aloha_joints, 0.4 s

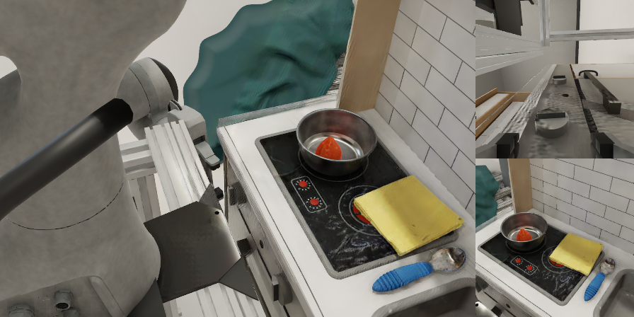R joints 76 80 -3 -97 -32 83 -49, 199 207 -66, 29 -95 11, 3 -10 -99, 57. Camera 49 -328 521, 24 68 -70, 94 -33 0
[1.330, 1.388, -0.055, -1.691, -0.558, 1.443, -0.863, 0.73]

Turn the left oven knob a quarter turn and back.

[1.314, 1.428, -0.051, -1.659, -0.547, 1.443, -0.885, 0.74]
